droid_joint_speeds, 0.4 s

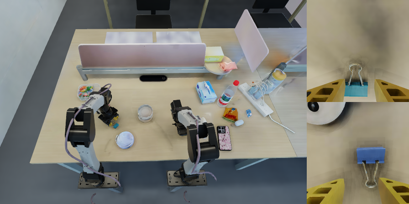R joints 7 94 51 -46 20 94, 267 -249 33, 6 -33 -94, -100 -7 -4, 36. L joints -3 113 75 -58 8 -53, 330 190 28, -10 -13 -99, 78 -63 1, 32. Camera -116 -40 979, 52 -2 -85, -2 -100 1

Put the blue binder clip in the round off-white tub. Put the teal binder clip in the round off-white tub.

[0.00, 0.02, 0.00, 0.02, 0.00, 0.01, 0.62, 0.00, 0.02, 0.01, 0.01, 0.00, -0.01, 0.65]
